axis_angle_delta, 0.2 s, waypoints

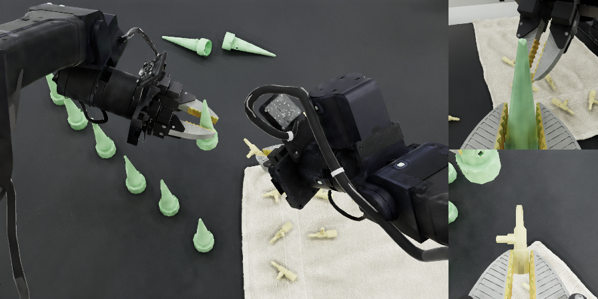R 292 -59 129, 47 52 -71, 71 -70 -4, 8. L 329 21 160, -28 -92 -27, -96 29 3, 17. Camera -15 1 716, 48 0 -88, -4 -100 -2

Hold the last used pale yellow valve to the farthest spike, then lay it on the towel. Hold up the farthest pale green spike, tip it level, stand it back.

right position: -0.6 0.8 1.0; rotation: 0.39 -0.48 0.79 4.0; gripper: 0.0
left position: 0.0 -0.2 0.6; rotation: -0.96 -0.29 0.01 1.7; gripper: 0.0
